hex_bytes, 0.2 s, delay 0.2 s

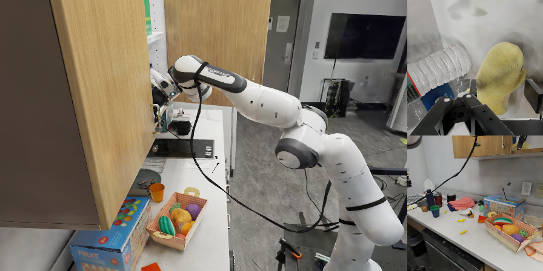R -277 373 901, -75 57 -33, 63 77 -11, 60. Camera 925, 0 43 90, 100 0 0

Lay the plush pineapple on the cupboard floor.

7FD8007F8800800800517
